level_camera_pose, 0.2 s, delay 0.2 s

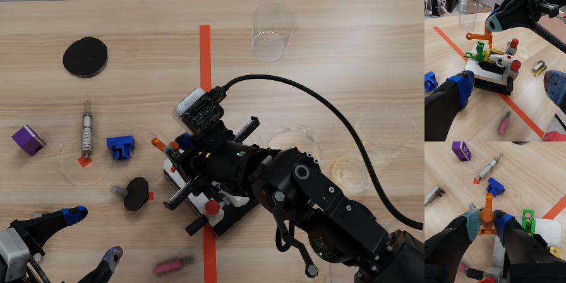R -52 631 193, -67 63 40, 65 23 72, 13. L -138 608 78, 74 15 65, 67 -30 -68, 69. Camera 816, 0 95 30, 100 0 0
R487658298433563540565523572013 L465652269574515565567470432069

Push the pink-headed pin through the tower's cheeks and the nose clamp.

R496663298440556556572509568000 L466652269574515566566469432070
